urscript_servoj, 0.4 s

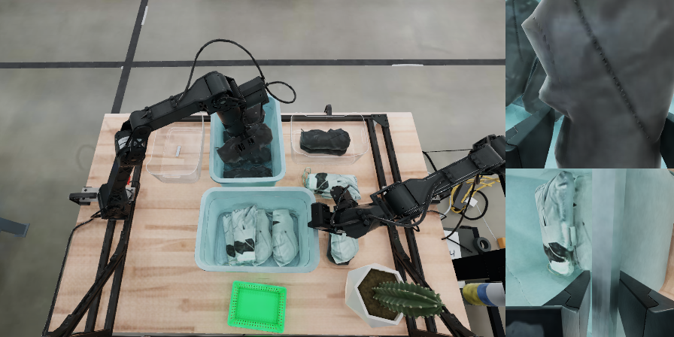R joints 25 70 51 -32 17 109, -88 -149 174, 3 68 -73, -2 -73 -68, 16. L joints 24 125 132 -86 5 -3, 159 43 203, -1 -22 -98, -91 -41 10, 62. Camera -260 7 934, 41 1 -91, 0 -100 -1
servoj([0.4310, 1.2135, 0.8822, -0.5622, 0.3037, 1.9087]) # right
rq_move(205) # right
servoj([0.4110, 2.1781, 2.3018, -1.5010, 0.0886, -0.0499]) # left
rq_move(58) # left

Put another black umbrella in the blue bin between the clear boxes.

rq_move(255) # right
servoj([0.4059, 2.2407, 2.3174, -1.5091, 0.0875, 0.0497]) # left
rq_move(188) # left
